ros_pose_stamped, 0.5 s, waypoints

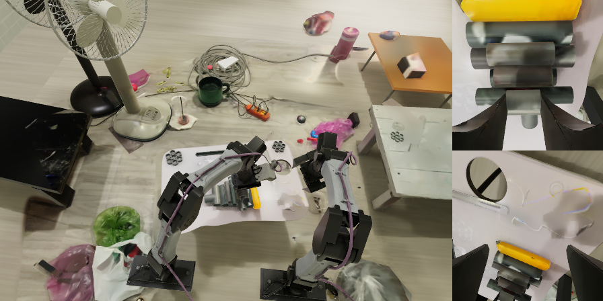R 361 -248 130, 31 -4 -95, -85 -45 -26, 86. L 315 -13 93, 4 -22 -98, -98 -21 0, 34. Camera -110 21 985, 55 3 -84, 9 -100 2
right_pose: {position: {x: 0.3613, y: -0.2477, z: 0.1303}, orientation: {x: -0.839, y: 0.521, z: -0.146, w: 0.065}}
right_gripper: {position: 0.0864}
left_pose: {position: {x: 0.3150, y: -0.0125, z: 0.0932}, orientation: {x: 0.772, y: -0.626, z: 0.085, w: 0.071}}
left_gripper: {position: 0.0343}

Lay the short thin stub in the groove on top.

right_pose: {position: {x: 0.3613, y: -0.2477, z: 0.1302}, orientation: {x: -0.839, y: 0.521, z: -0.145, w: 0.064}}
right_gripper: {position: 0.0868}
left_pose: {position: {x: 0.3148, y: -0.0122, z: 0.0872}, orientation: {x: 0.770, y: -0.629, z: 0.082, w: 0.068}}
left_gripper: {position: 0.0000}
